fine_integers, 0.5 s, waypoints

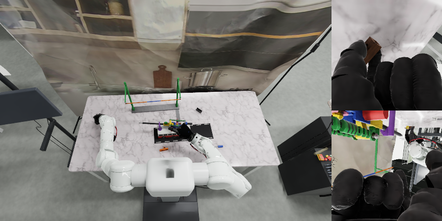R 351 -25 207, -1 86 -51, -73 -36 -58, 48, tips -11 -131 203, -15 -179 194, -12 -132 120, 20 -127 119, 24 -145 107. L 540 557 35, 10 -5 -99, 50 86 1, 13, tips -6 147 204, -3 161 189, -15 134 118, 3 130 110, 11 131 104. Camera -185 2 1382, 52 1 -85, -2 -100 -2
35137,-2456,20661,-19713,8516,5045,4799,-1124,-13128,20345,-1495,-17890,19376,-1169,-13214,12021,1996,-12710,11928,2408,-14456,10715,54026,55746,3521,7930,29230,-310,1294,-647,14693,20428,-281,16124,18927,-1475,13439,11800,338,13016,10957,1107,13126,10427

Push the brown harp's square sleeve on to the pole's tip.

35137,-2456,20661,-19706,8528,5037,4968,-1046,-13177,20318,-1458,-17834,19357,-1170,-13214,12020,2003,-12712,11940,2408,-14456,10715,54057,55943,3636,8146,29297,-96,0,-653,14689,20431,-285,16132,18933,-1477,13440,11799,328,13018,10947,1106,13126,10426
